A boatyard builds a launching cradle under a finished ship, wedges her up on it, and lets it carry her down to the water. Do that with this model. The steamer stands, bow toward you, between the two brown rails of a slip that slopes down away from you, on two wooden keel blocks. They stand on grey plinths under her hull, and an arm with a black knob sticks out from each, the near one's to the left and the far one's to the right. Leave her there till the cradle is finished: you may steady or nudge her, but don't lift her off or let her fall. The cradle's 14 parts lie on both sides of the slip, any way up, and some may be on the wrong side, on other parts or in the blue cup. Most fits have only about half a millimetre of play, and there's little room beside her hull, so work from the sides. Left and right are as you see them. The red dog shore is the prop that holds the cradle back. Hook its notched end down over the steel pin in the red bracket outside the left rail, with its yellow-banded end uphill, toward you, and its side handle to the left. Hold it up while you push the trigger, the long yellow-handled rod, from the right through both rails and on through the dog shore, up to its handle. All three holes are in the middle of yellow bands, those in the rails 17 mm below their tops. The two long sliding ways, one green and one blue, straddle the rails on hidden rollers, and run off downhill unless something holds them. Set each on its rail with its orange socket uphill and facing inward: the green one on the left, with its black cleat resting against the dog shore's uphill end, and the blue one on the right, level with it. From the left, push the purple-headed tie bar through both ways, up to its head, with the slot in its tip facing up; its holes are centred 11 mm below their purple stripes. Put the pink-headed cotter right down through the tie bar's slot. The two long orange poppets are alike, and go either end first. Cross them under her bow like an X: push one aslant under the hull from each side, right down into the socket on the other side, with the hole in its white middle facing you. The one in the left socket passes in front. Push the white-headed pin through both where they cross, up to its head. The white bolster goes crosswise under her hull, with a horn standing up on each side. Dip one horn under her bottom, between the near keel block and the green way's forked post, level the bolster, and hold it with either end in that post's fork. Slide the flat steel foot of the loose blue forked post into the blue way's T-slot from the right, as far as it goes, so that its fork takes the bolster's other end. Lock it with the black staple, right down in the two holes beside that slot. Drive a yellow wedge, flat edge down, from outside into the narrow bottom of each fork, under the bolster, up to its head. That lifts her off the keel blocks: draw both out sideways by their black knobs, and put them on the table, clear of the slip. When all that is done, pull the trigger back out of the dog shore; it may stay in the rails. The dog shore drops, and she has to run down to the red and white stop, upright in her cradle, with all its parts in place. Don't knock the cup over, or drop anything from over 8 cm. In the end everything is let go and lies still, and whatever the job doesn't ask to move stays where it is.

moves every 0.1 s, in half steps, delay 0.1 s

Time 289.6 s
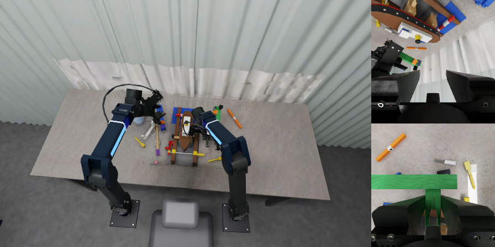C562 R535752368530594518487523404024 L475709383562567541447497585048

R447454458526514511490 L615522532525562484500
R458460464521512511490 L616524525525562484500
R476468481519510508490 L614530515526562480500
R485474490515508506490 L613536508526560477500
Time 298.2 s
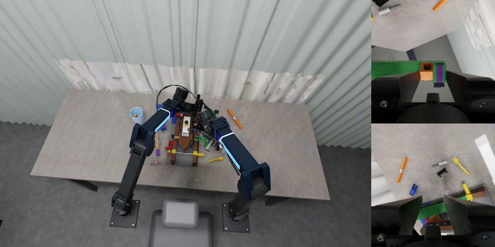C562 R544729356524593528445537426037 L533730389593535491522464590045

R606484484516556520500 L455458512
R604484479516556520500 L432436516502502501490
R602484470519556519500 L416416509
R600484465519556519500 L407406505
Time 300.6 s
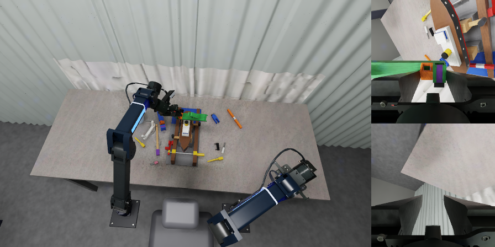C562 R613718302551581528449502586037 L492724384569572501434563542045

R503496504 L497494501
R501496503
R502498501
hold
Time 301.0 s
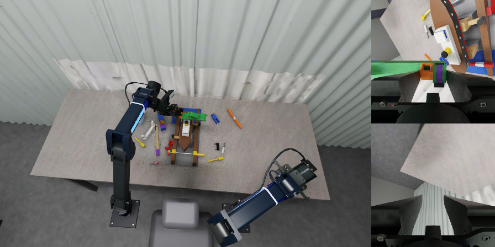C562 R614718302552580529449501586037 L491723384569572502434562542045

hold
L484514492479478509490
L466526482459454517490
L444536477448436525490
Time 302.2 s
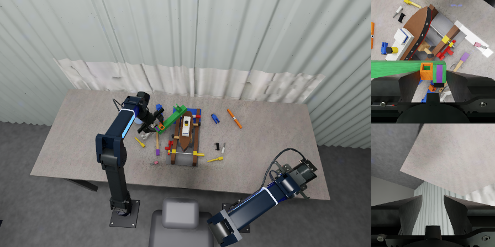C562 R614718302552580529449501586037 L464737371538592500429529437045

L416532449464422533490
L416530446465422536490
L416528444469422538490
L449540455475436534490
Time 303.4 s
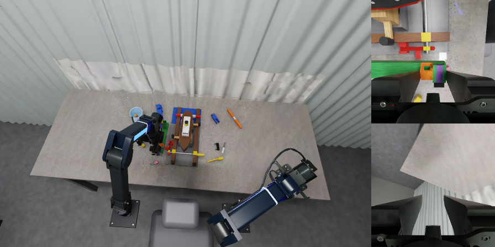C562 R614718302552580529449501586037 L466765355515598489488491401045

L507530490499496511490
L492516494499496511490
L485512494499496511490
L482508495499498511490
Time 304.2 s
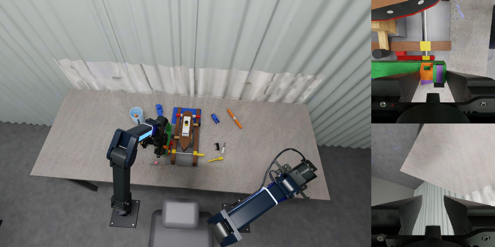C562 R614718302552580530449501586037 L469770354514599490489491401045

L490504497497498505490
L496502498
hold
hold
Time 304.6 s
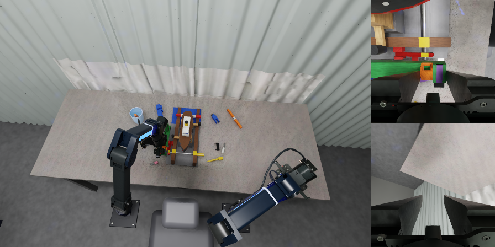C562 R614718302552580530449501586037 L468770353511599489491490401045

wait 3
L516506500
L533512497
L544514494
L540510497502500496490
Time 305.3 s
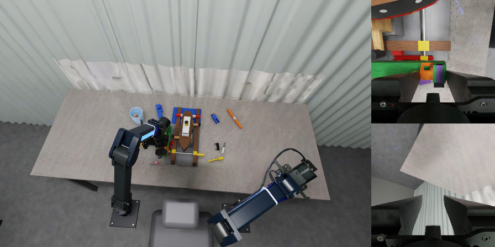C562 R614718302552580530449501586037 L471772352510599488491489401045

L531506501
L527504501
L525502500
L523502499
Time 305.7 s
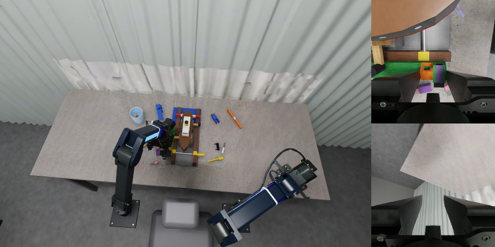C562 R614718302552580530449501586037 L476773352511599489491490401045

L521500500
L519500499
L520500497
L517502498
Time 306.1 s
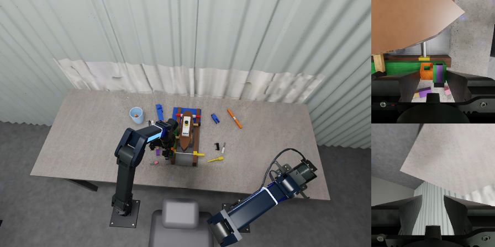C562 R614718302552580530449501586037 L480773352511599489491490401045

L512500499
L506500501
hold
hold
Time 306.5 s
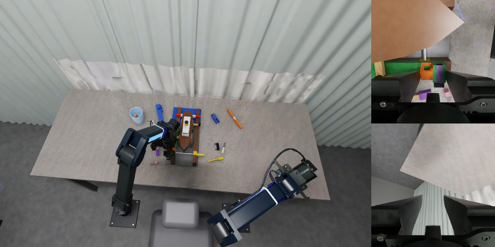C562 R614718302552580530449501586037 L481773352511599489491490401045

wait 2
L503502499
L503506499499500497490
L501510498
L499516497
L498512499
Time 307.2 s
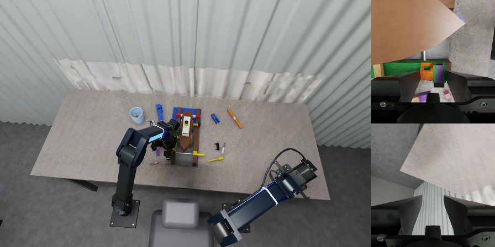C562 R614718302552580530449501586037 L481774351512599489491490401045

L500512500
L497512501
L497510501
L498508499
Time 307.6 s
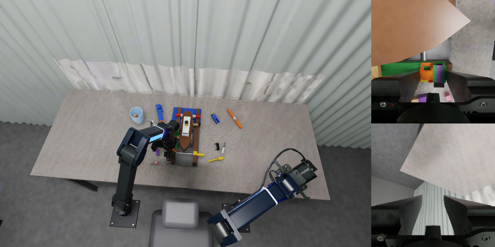C562 R614718302552580530449501586037 L482776352513599489491490401045

L497508496
L496508495
L497508496
L497508496
L496506495
L497506496
L497506496
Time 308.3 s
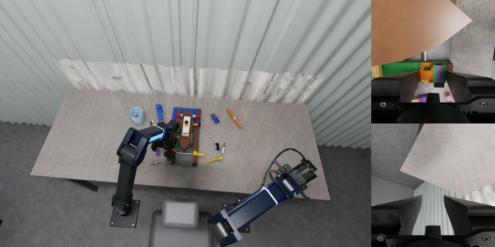C562 R614718302552580530449501586037 L482776352513599490491491401045

L497506496
L496506495
L497506494
L496506495
L497506496
L497504496
L497504501
L498502504
L498502504
hold
L496502498
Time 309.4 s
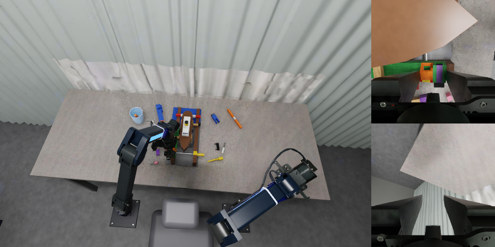C562 R614718302552580530449501586037 L482776353513599489491490401045

L496502498
L496502498
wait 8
L498502499500500500514
L498502499500500500505
hold
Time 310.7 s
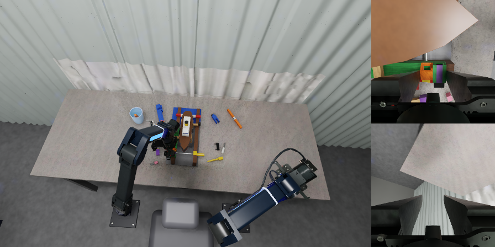C562 R614718302552580530449501586037 L482777352513599489491490401049

L499496502
hold
hold
hold
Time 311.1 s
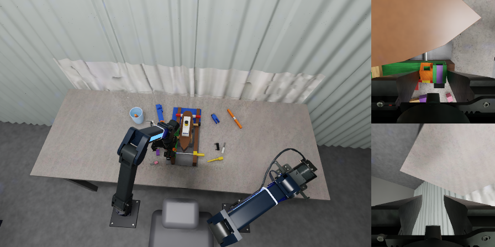C562 R614718302552580530449501586037 L481777352513599489491490401050

hold
hold
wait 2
L501490503
L500482504
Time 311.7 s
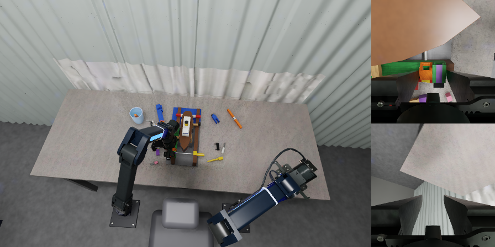C562 R614718302552580530449501586037 L481777352513599489491490401050

L497462505
L495446504
L488434510501514498500
L482434513505528496500
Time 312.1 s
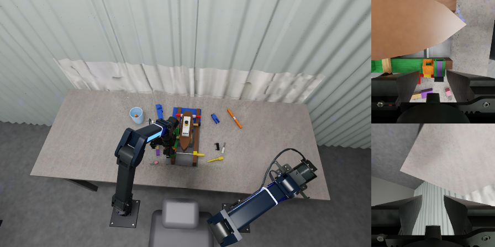C562 R614718302552580530449501586037 L481769354513599490490491401050

L468430517508550493500
L460426520510566490500
L455422521514578487532
L453422516515582485532
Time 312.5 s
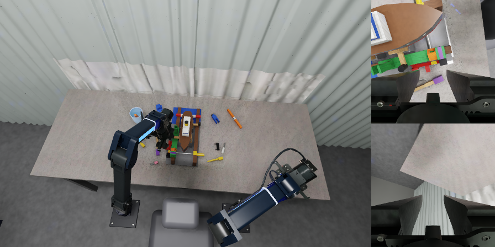C562 R614718302552580530449501586037 L475755358515599492462498408055

L450420512516584486520
L453418507519586485500
L455428508521586486500
L460438511523584487500
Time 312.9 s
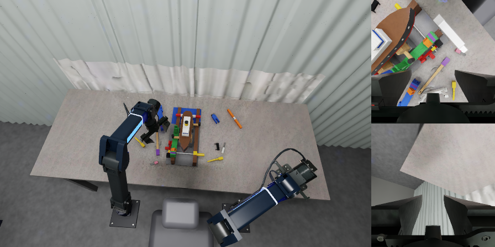C562 R614718302552580530449501586037 L464741362519598494423511437081

L480476533524584490500
L497508553524584488500
L510542571526584489500
L512558579528584490500
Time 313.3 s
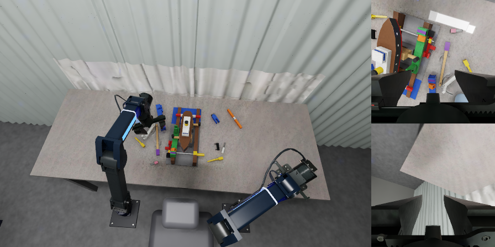C562 R614718302552580530449501586037 L460737368521598497404520483081

L515562583530584491500
L516564581531584489500
L513568577532582490500
L511570576532582490500
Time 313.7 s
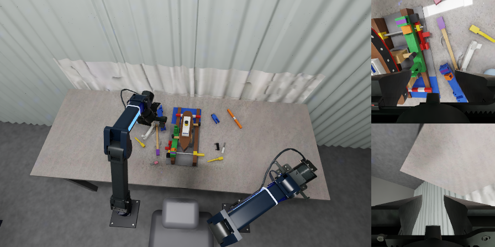C562 R614718302552580530449501586037 L461748380523597499407523528081

L511572574533582493500
L511574569533582493500
L512574563532578492500
L510572558531574494500
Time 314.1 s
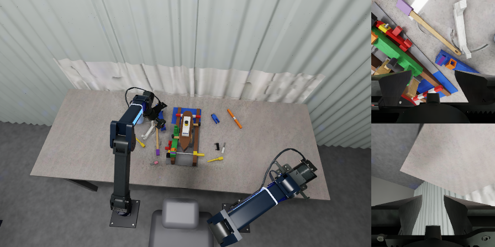C562 R614718302552580530449501586037 L460764394527596504436514576081

L510562546528564494500
L510554537523556494500
L513534527517538493500
L511522517513526493500
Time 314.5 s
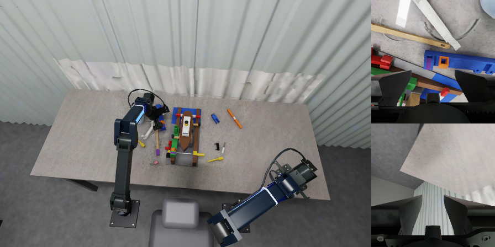C562 R614718302552580530449501586037 L460775401529595507467503594081

L513510509506514492500
L514504508505508491500
L512504502502504492500
L512504502499502493500
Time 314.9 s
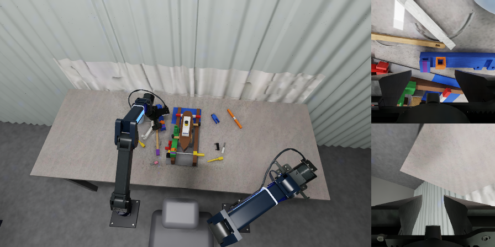C562 R614718302552580530449501586037 L460777402530595509475499597081

L512502502499502493500
L512502502499502493500
L510504498
L504502500
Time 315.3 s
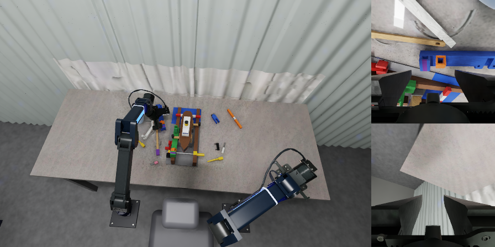C562 R614718302552580530449501586037 L461777402532595508475500597081

hold
hold
hold
hold
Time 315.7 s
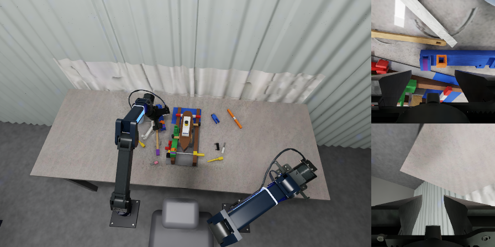C562 R614718302552580530449501586037 L461777402533594508476500597081

hold
L502508501
L504514502
L508530502
L512540502
L512540502
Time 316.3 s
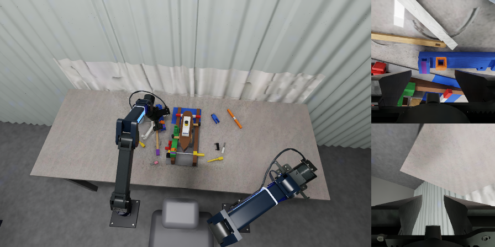C562 R614718302552580530449501586037 L462781403533594508476500597081

L510534503
L507520504
L504510502
L504504502
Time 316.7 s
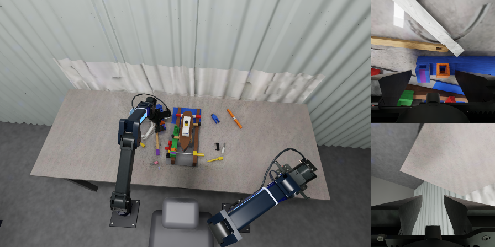C562 R614718302552580530449501586037 L463787403533594508477500597081

hold
L501502498502498501460
L501500498500498500460
L501498498500498500460
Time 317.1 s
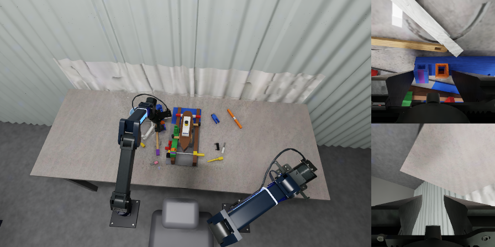C562 R614718302552580530449501586037 L463787403533594509476499597063

L501498498499500502460
L500500500499500502460
L500500500500500500460
hold
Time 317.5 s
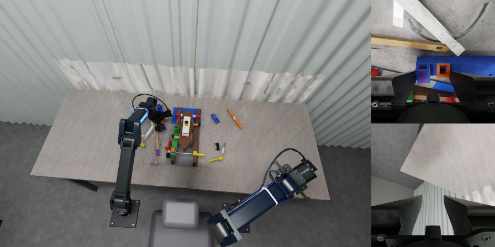C562 R614718302552580530449501586037 L464787403533594508476500597058

hold
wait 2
L498490499
L499482497
L501464498
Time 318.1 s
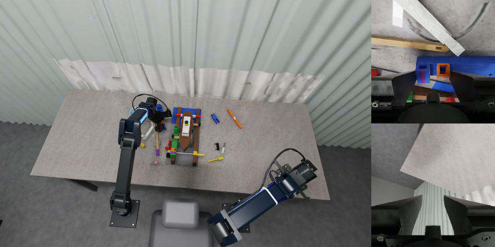C562 R614718302552580530449501586037 L464787403533594509476499597058

L501446503
L502448508
L502458513
L502476508
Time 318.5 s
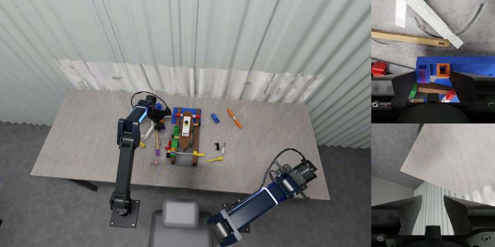C562 R614718302552580530449501586037 L463781402533594507476501597058

L502486505
L501486507
L502486510
L502486510
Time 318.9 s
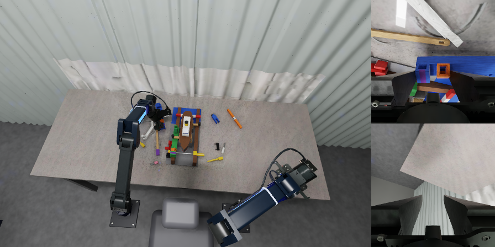C562 R614718302552580530449501586037 L463780402533594507476501597058

L502490508
L502494505
L500496504
L501496503
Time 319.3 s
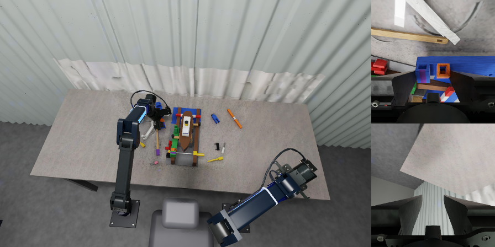C562 R614718302552580530449501586037 L463779403533594508476500597058

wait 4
L505492503502500501490
L511482506504500500490
L526454511510502498490
L539430516517504498490
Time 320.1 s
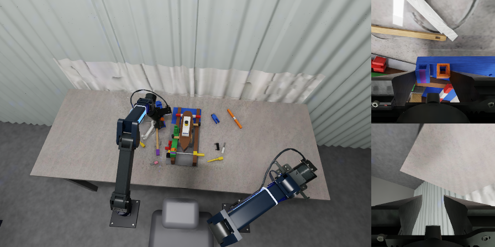C562 R614718302552580530449501586037 L465776404533594510476498597058

L552408517520506497490
L557398517522506496490
L555398511522506496490
L553398508522506496490
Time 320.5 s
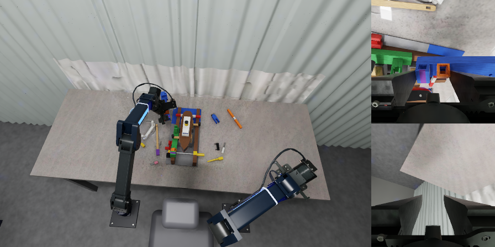C562 R614718302552580530449501586037 L474759407537591521480486597058

L550396504522504496490
L549394501522504496490
L553398494521504495490
L557404487519506494490
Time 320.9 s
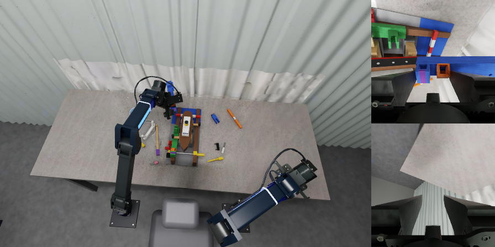C562 R614718302552580530449501586037 L485738407542585531483473595058

L574428476514508494490
L588444467510510494490
L599466460506510497490
L602476457505510496490
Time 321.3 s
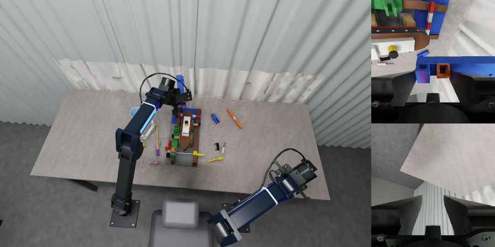C562 R614718302552580530449501586037 L500725401549580534488467594058

L600496453501510498490
L598510452498510499490
L589538457495510502490
L579560458490508506490
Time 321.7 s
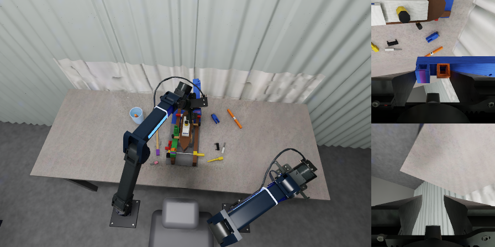C562 R614718302552580530449501586037 L519723391554579529496468595058

L555588468487504511490
L538606475486502513490
L526618477484502514490
L523622478483502516490
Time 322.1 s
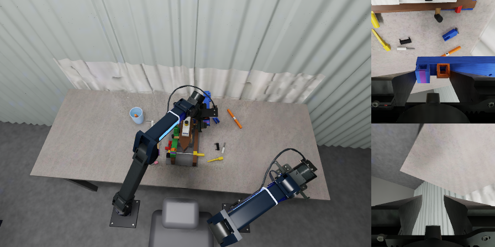C562 R614718302552580530449501586037 L530739383551584518503477597058

L520620472484502517490
L519616465484502517490
L513606466487502516490
L510600469488502514490
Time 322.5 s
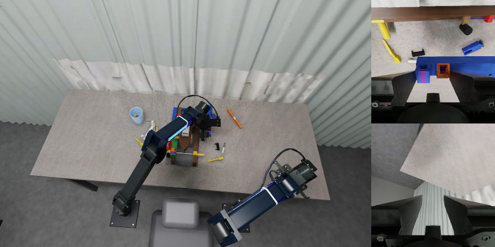C562 R614718302552580530449501586037 L534760377544590506507490599058

L504582475491502513490
L502568479493502512490
L500558482495500509490
L498554483495500509490
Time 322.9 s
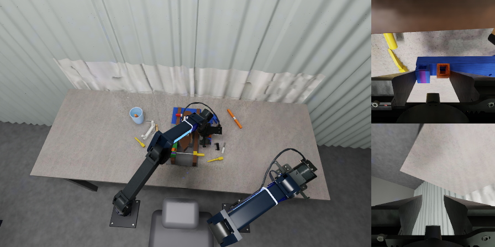C562 R614718302552580530449501586037 L535773371538592499509497600058

L498556490498500508490
L498556495499500506490
L498546499
L496534503
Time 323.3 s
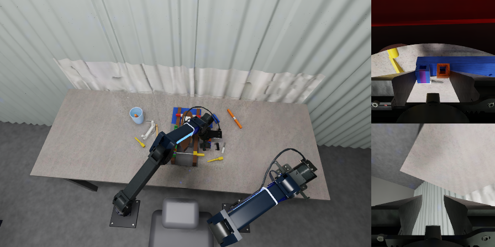C562 R614718302552580530449501586037 L535781369536593497510500600058

L496522503
L496518500
L494516499
L494514499
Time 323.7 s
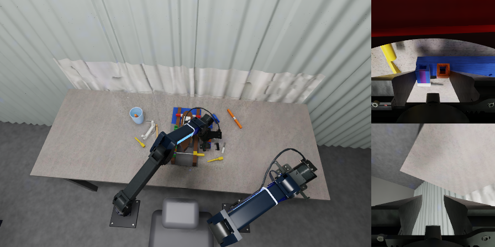C562 R614718302552580530449501586037 L535783369536593497510500600058

L495512502
L496512503
L496510503
L497506501
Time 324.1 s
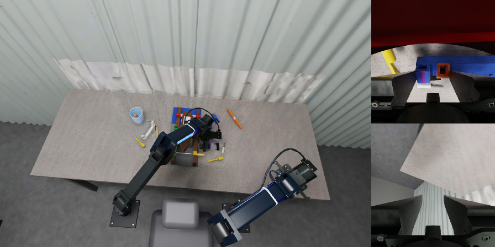C562 R614718302552580530449501586037 L535784369535594497509499600058

L498502499
hold
hold
hold
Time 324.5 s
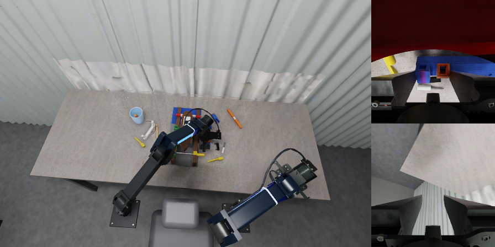C562 R614718302552580530449501586037 L534785369534594497509499600058

hold
L502506501
L502512501
L502510501
L498514499
L500514500501502498490
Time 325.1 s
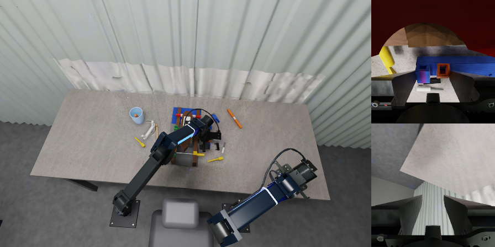C562 R614718302552580530449501586037 L535786369535594497509499600058

L500512500
L500508500
L500504500
hold
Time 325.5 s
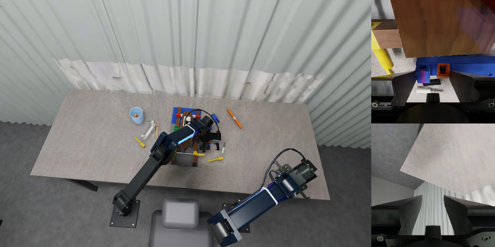C562 R614718302552580530449501586037 L535787369535594498509499600058

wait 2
L501502498500500500515
L500502500500500500515
L500502500500500500513
L497502496
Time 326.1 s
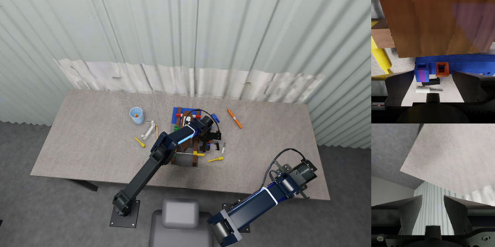C562 R614718302552580530449501586037 L535787370536593499509498600070

L496502495
L496502495
hold
hold
